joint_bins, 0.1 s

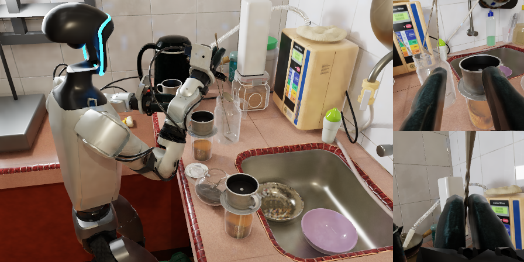R joints -45 3 3 -22 20 34 -2, 376 8 442, 80 43 43, 52 -85 -12, 3. L joints 7 52 -11 -35 -39 -3 -9, 277 95 272, 79 -61 7, -60 -79 -15, 34. Camera -119 -733 738, 42 74 -53, 87 -50 0

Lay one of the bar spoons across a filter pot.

130 127 132 123 124 127 127 0 128 128 128 128 128 128 128 121
